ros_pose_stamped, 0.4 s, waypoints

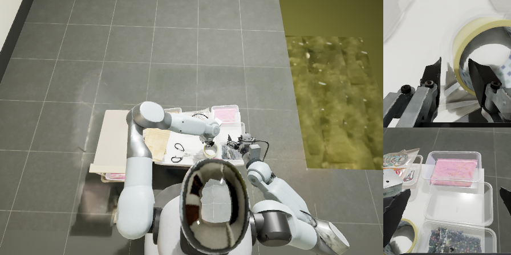R 417 -198 221, 80 15 -58, 16 -99 -3, 92. L 400 -41 45, 0 0 -100, -64 -77 0, 30. Camera 43 46 1288, 35 0 -94, 3 -100 1
right_pose: {position: {x: 0.4168, y: -0.1977, z: 0.2212}, orientation: {x: -0.887, y: -0.067, z: -0.455, w: 0.051}}
right_gripper: {position: 0.0922}
left_pose: {position: {x: 0.3996, y: -0.0414, z: 0.0451}, orientation: {x: -0.941, y: 0.340, z: 0.000, w: 0.002}}
left_gripper: {position: 0.0297}

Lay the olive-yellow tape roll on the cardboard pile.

left_pose: {position: {x: 0.3995, y: -0.0405, z: 0.0216}, orientation: {x: -0.941, y: 0.340, z: -0.001, w: 0.003}}
left_gripper: {position: 0.0293}
